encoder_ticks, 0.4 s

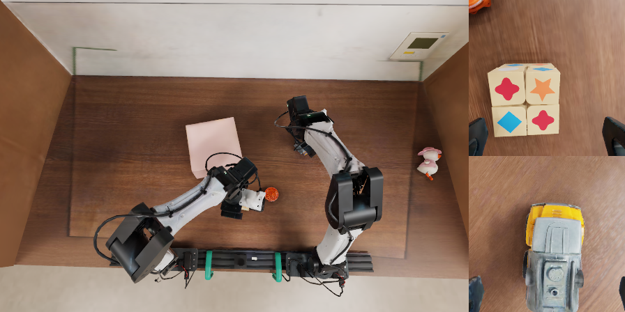R joints 12 115 87 -50 23 61, 426 -230 94, 25 -34 -91, -79 -61 1, 94. L joints -44 96 59 -48 13 56, 188 15 70, -11 -22 -97, -98 18 7, 81. Camera 66 16 903, 33 2 -94, 3 -100 -1
2184,3358,3034,1476,2309,2746,94,1546,3145,2714,1505,2195,2686,81

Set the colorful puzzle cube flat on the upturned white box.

2183,3365,3043,1461,2316,2778,95,1549,3145,2739,1504,2159,2679,81
